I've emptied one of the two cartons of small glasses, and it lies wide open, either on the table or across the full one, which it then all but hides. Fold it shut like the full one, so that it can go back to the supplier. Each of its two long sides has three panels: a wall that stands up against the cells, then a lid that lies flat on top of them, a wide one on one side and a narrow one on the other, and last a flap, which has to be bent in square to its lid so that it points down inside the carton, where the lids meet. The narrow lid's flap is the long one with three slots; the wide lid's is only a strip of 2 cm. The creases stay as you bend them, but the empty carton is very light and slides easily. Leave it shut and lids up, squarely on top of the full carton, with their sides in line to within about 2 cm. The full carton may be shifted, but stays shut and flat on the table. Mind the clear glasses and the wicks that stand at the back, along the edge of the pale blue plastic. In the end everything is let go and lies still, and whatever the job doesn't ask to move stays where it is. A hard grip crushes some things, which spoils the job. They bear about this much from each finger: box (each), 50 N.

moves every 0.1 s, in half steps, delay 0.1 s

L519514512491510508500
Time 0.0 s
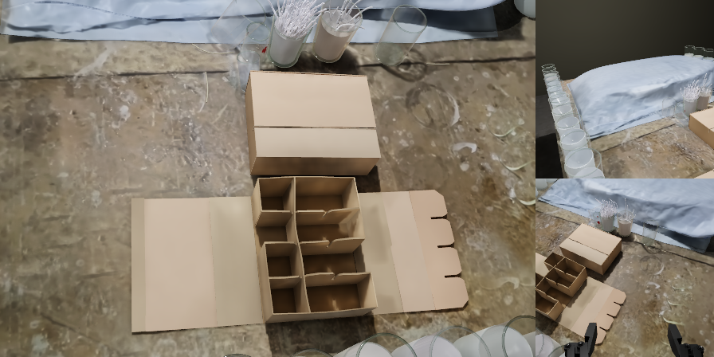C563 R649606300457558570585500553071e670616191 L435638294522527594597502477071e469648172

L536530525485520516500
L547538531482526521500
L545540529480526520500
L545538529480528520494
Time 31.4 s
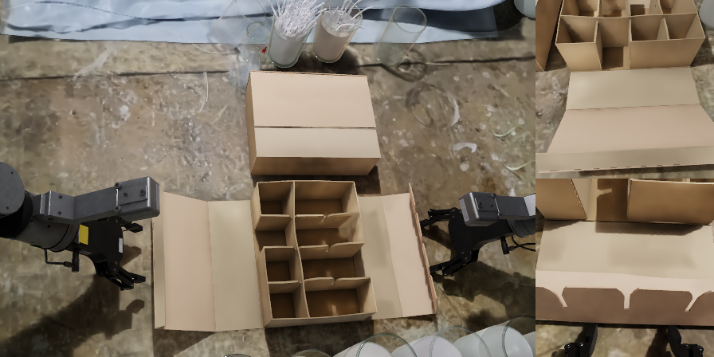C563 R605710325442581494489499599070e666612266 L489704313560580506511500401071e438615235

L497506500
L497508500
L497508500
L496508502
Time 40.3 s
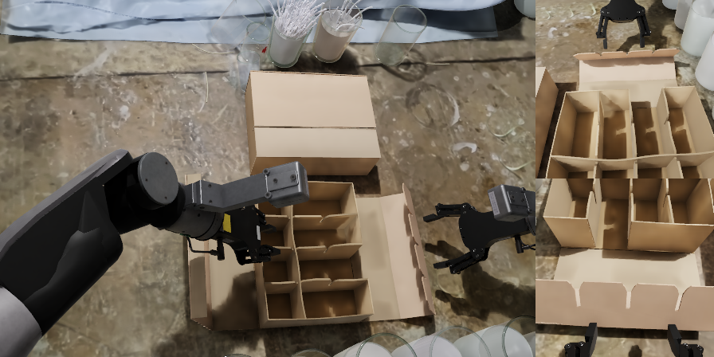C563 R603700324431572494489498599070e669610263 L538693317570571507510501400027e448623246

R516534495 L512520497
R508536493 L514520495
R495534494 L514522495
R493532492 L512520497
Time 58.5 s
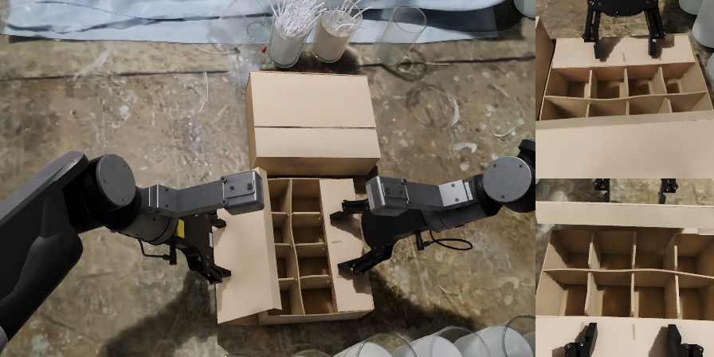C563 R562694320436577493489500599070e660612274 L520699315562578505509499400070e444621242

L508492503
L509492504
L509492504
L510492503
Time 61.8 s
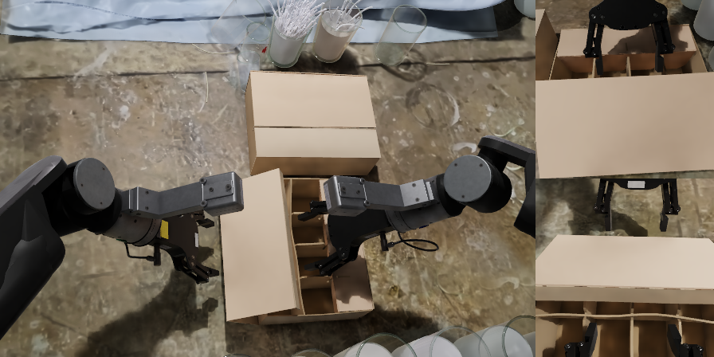C563 R549693318437578493490500599070e653615279 L515702316563577506510500401070e443621241

R473492499 L513526500
R467490497 L518530496
R470490497 L515526496
R472482497 L508516496
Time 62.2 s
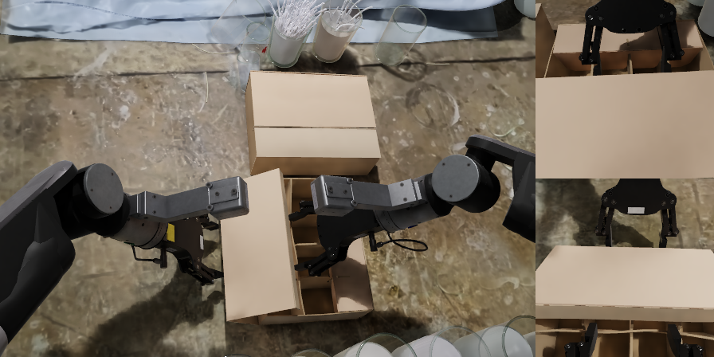C563 R545693318437578493490500599070e651615281 L518705316563577506510500401070e445623242

R474474498 L500510497e502510494
R471468498 L495506496e500508493
R470464500 L498504496
R468464499 L498504499
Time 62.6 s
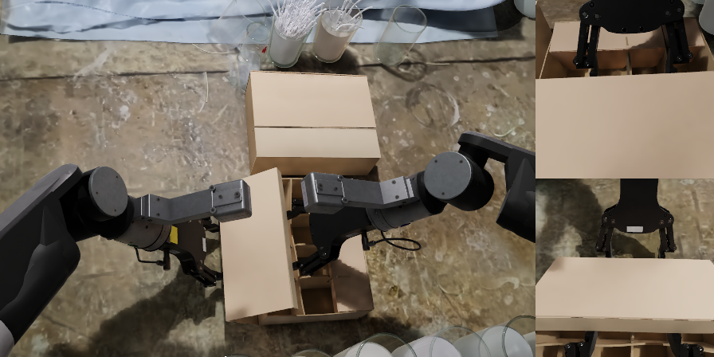C563 R542691317438578493490501600070e649615282 L519707316563577506510500401070e446625242

R471466498 L500504497
R470468497
R468468499
R474474498
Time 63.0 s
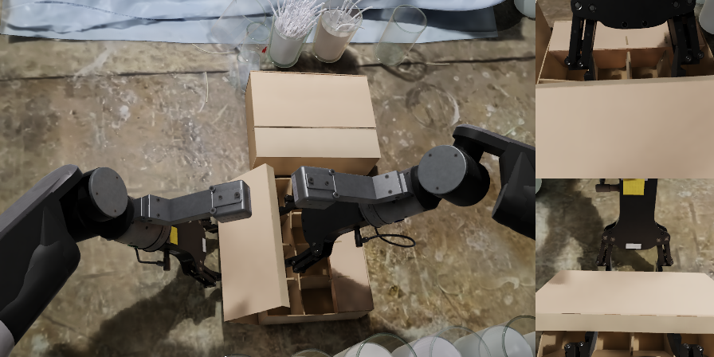C563 R538687317438578493490501600070e648614283 L519707316563577506510500401070e446625242

R494484501
R513492502502498501500
R523496503
R525498504
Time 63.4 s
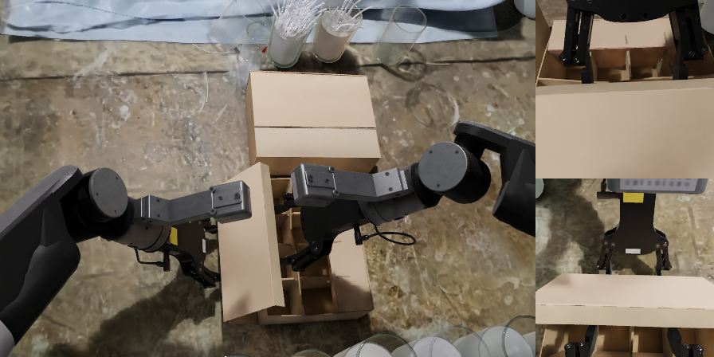C563 R538685317437578493490500599070e648614283 L519707316563577506510499401070e446625242

R525498504501500498500
R519498502
R519496502
R522498501
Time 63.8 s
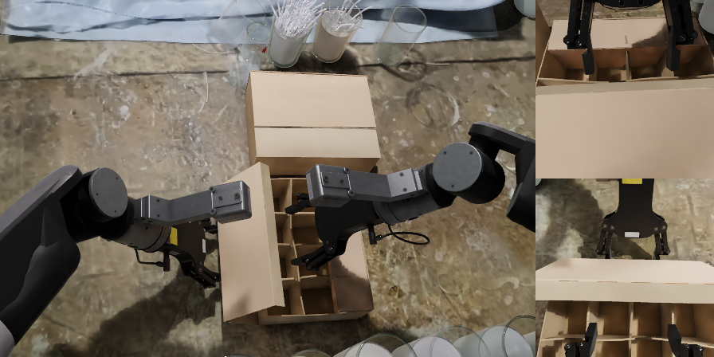C563 R543686318439579494490500600070e651613281 L519707316563577506510499401070e446625242

R526500502501498498500
R524500501
R523498503501500498500
R519496504
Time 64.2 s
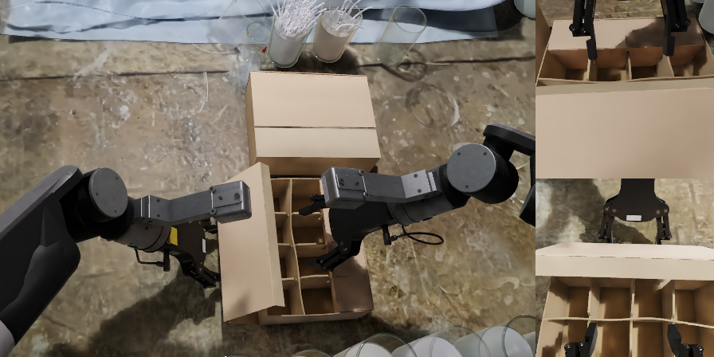C563 R549688318440580494490500599070e653612279 L519707316563577506510499401070e446625242

R519496502501498498500
R522498501
R525498504501500498500
R526498505502500497500
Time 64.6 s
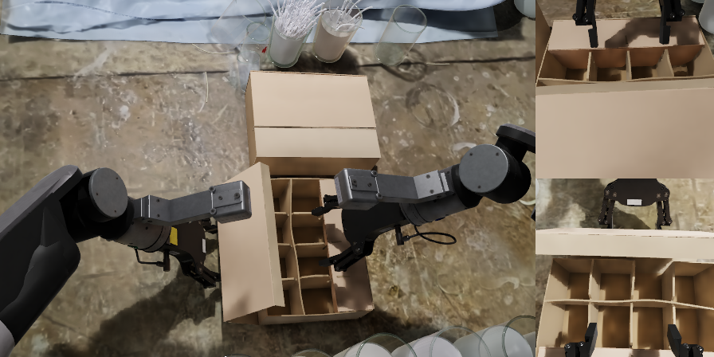C563 R554689319441581494490500599070e656611278 L519707316563577506510499401070e446625242

R525498504
R518498503501498498500
R519498502
R522498504501500498500
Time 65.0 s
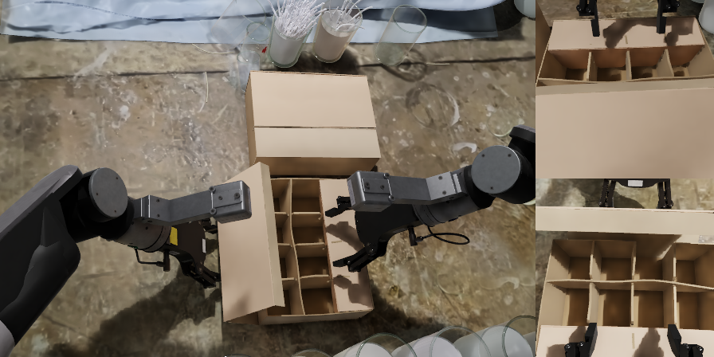C563 R560690319444582494489500599070e658610276 L519707316563577506510499401070e446625242

R526500505501500496500
R524500505
R524498505501500498500
R521498506
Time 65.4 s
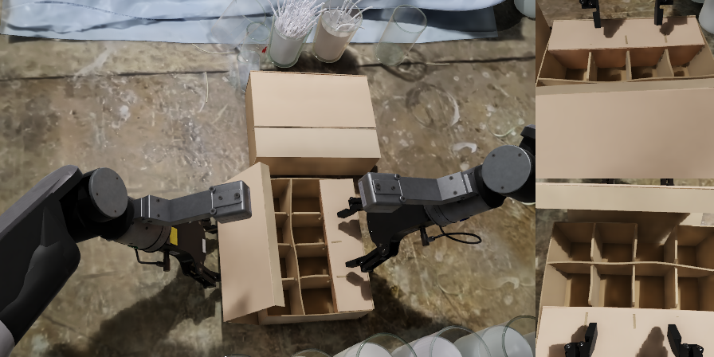C563 R565691320446584494489500599070e660609275 L519707316563577506510499401070e446625242

R519498504502500497500
R520500503
R520500503502498497500
R518500503
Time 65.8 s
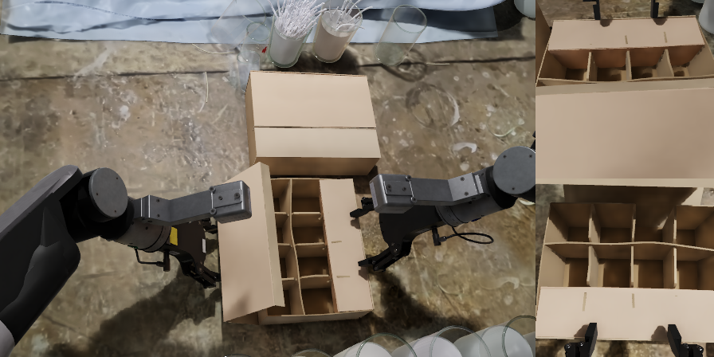C563 R570692320448585495490500599070e661608273 L519707316563577506510499401070e446625242

R515498504500498497500
R516498505
R514498505501500498500
R509496504
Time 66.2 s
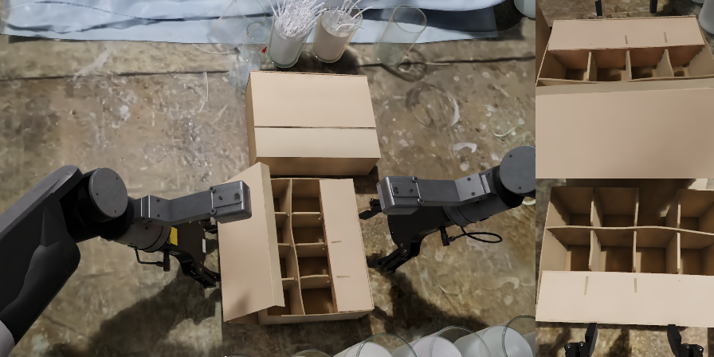C563 R574693321451587494489501599070e662607273 L519707316563577506510499401070e446625242

R500500503501500498500
R496504502
R494506501
R494506501
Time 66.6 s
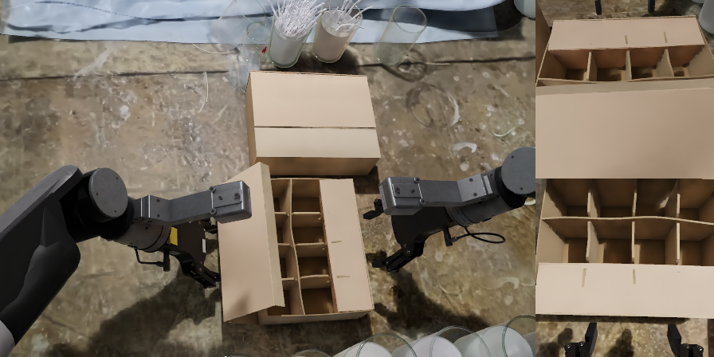C563 R576694321452588495490500600070e662607273 L519707316563577506510499401070e446625242

R496508499501498498500
R493506500
R493504500
R494504501
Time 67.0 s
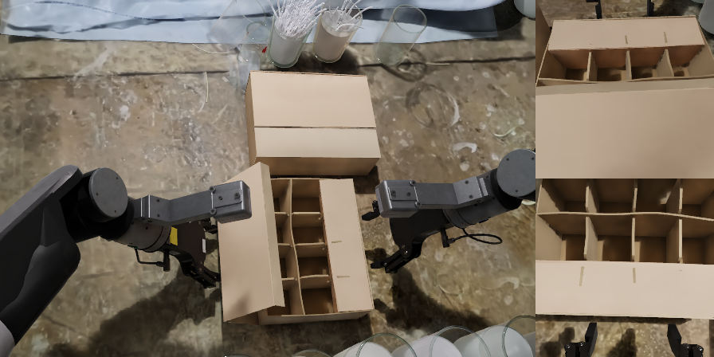C563 R576696321453588495490500599070e662608273 L519707316563577506510499401070e446625242

R494504498
R493502500
R493502500
R493504500
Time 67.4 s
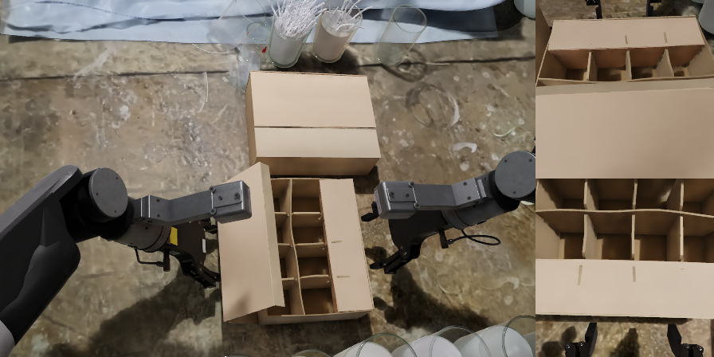C563 R576697321453588495490500599070e661608273 L519707316563577506510499401070e446625242

R494504498500498500500
R494504498
R493502500
R493504500500500500500
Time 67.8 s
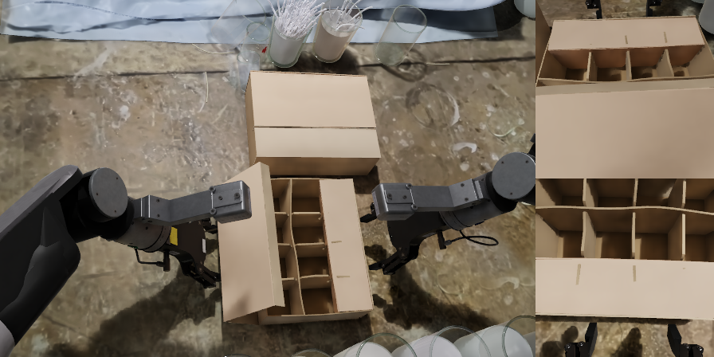C563 R576699321454589495490500599070e661609274 L519707316563577506510499401070e446625242

R493504500
R494502498
R494498498
R493496500
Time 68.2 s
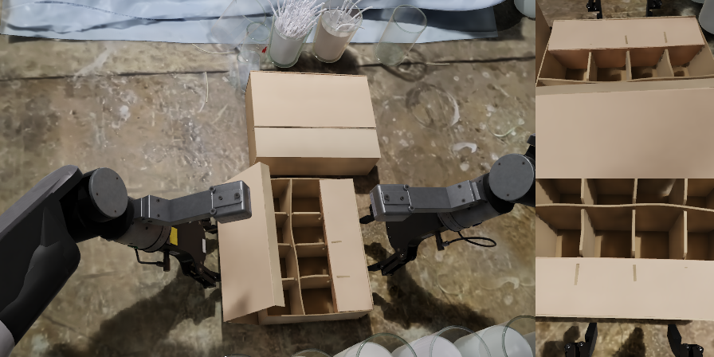C563 R576700321454589495490500600070e661609274 L519707316563577506510499401070e446625242

R493496500
R493496500
R494496501
R496496499
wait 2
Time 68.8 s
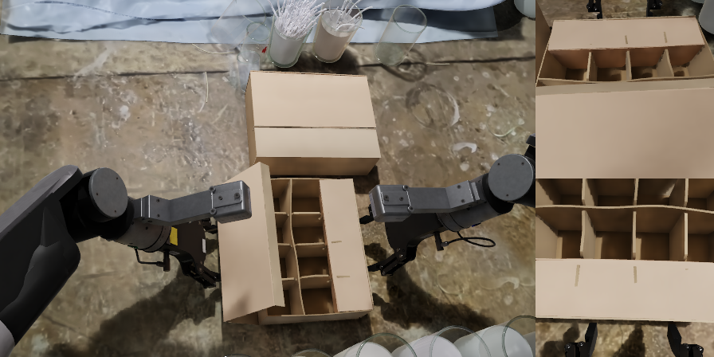C563 R576700321454589495490500599070e661609274 L519707316563577506510499401070e446625242

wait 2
R497500500 L504496501
R494500501 L512492501
R494500501 L518486503
L519480504
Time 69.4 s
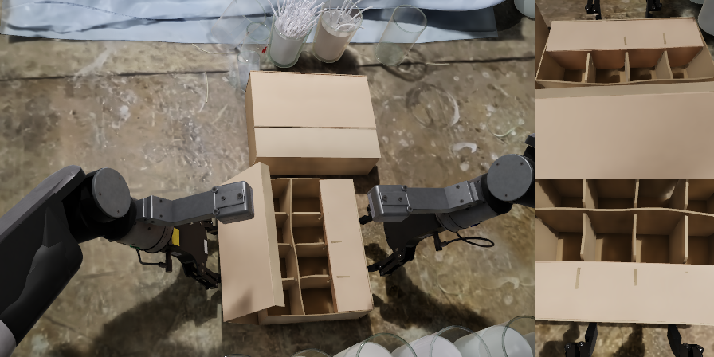C563 R575700321454589495489500599070e660609274 L520707315563578505510499401070e446625242

L512484507
L512486507
L515486506
L518484506
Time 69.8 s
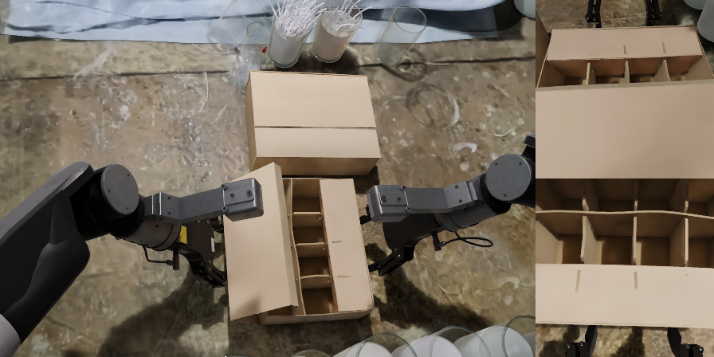C563 R575700321454589495489500599070e660609274 L522705315563578505510499401070e446625243

L518486506
L516488505
L516490505
L514492505
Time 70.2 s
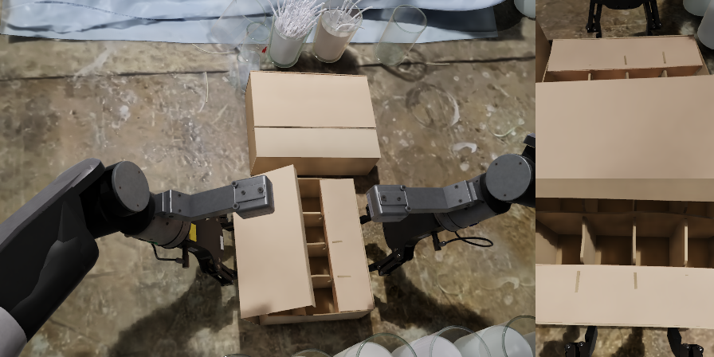C563 R575700321454589495489500599070e660609274 L525703316563578505510499401070e447625243

L512492504
L511492506
L511492506
L511494506
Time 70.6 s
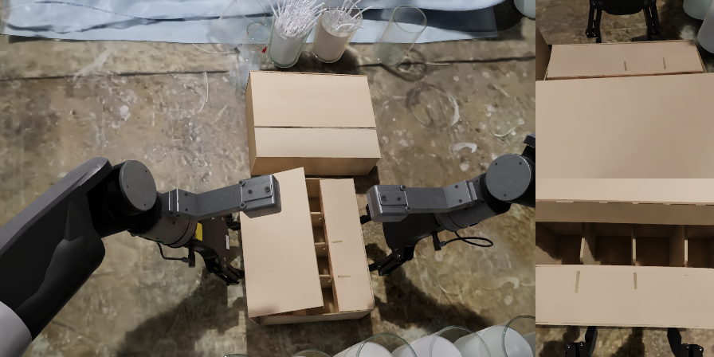C563 R575700321454589495489500599070e660609274 L527702316563578505510499401070e447625244

L511494506
L509494504
L508494503
L508496503
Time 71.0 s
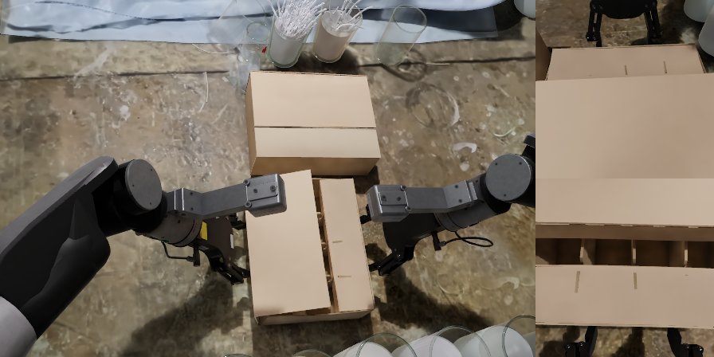C563 R575700321454589495489500599070e660609274 L528702316563578505510499401070e448625245

R498500499 L509496504
L509496504
L509496504
L509496504
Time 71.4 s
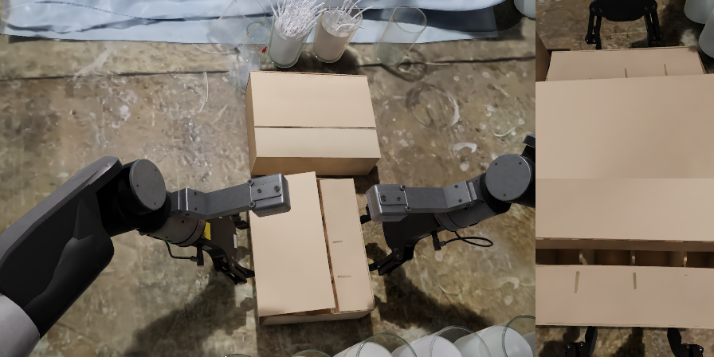C563 R575700321454589495490500599070e660609274 L529702316563578505510499401070e448625245

R497500498 L509496504
R496500499 L509496504
R494500498 L509496504
R496500499 L508496503
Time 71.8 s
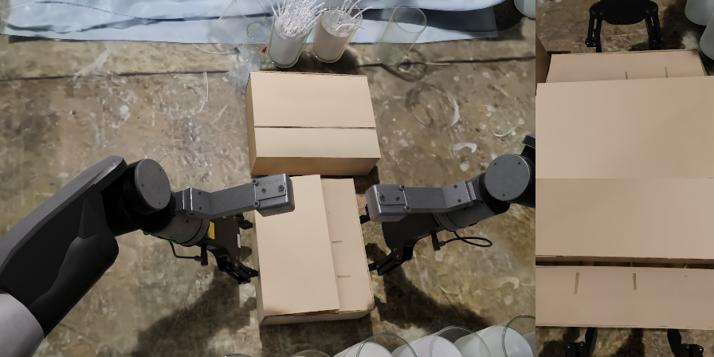C563 R575700321454589495490500599070e660609274 L531702316563578506510499401070e449626246

L505496504
L505496504
L505496504
L505496504
L505496504
L503496502
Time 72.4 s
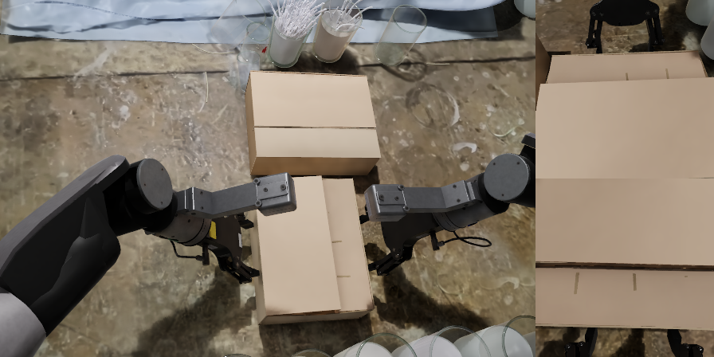C563 R574700321454589495490500599070e660609275 L531702317563578506510499401070e449626246

L504498501
L504498501
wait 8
R508500499 L493490500502500497500
R519500502 L486482499
R519500502 L486486499
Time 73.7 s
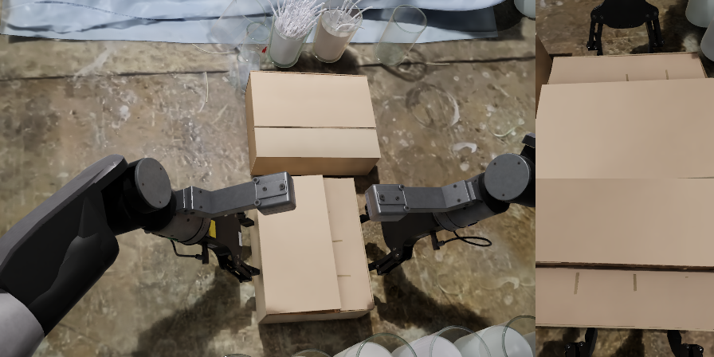C563 R574700321454588495489500599070e660609274 L531700317564577506510500400070e448625245

R515502504 L490484500500500497500
R510502503 L494478501
R510502503 L495472504500500497500
R510502503 L496472502
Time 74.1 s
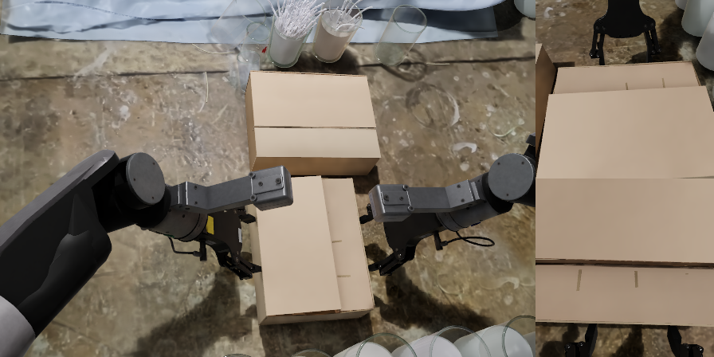C563 R575699321453588495489500599070e661609274 L531696317566575506509500400070e447624245

R510502503 L494472501501498498500
R508502503 L494480501
R504502501 L503490502501498498500
L515494504
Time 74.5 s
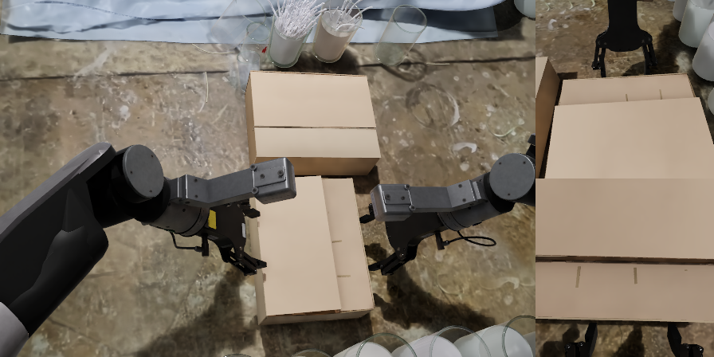C563 R576699321454588495489500599070e661609274 L532691317567573507510500400070e446623244

L523494503500500497500
L526494502
L523494503500500497500
L522496504500498497500e510516503
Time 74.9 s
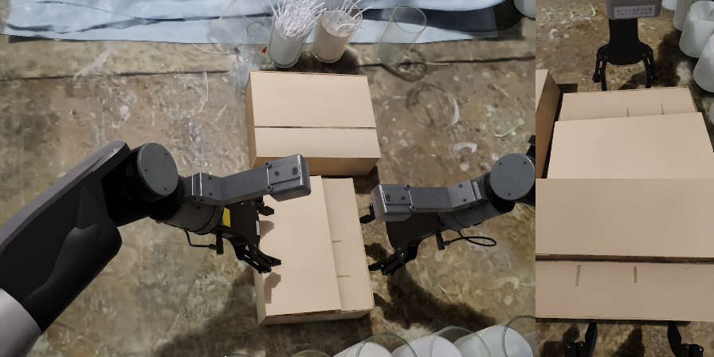C563 R576700321454589495489500599070e661609274 L537689318569572507509500400070e448624246

L522496504500498497500e512516501
L520498500
L522500501500500497500
L523500503
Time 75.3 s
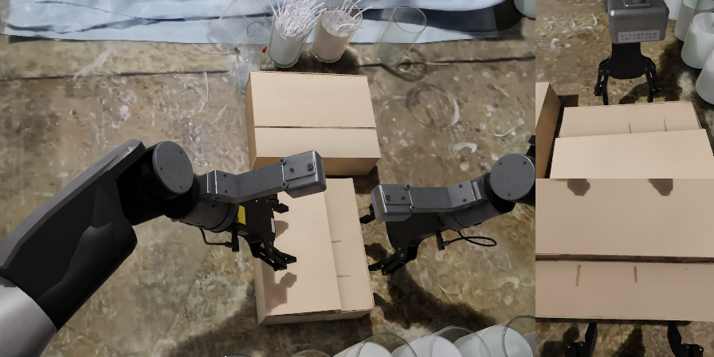C563 R576700321454589495489500599070e661609274 L542687318571570507510500400070e450626247

L524504501
L523504503500498497500
L523504503
L523506503
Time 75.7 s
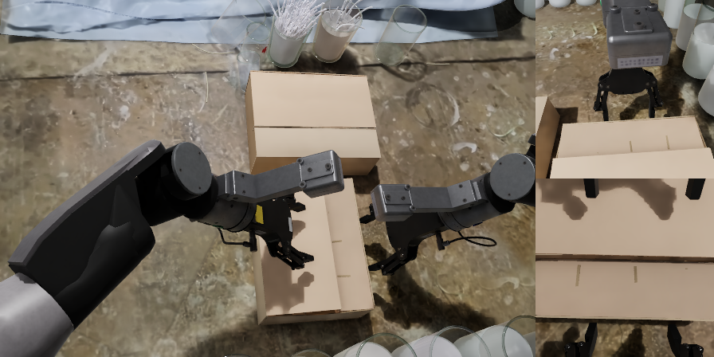C563 R576700321454589495489500599070e661609274 L549687319573568507510501400070e453628249

L523504503498500499500
L520512503
L518520503
L513522500
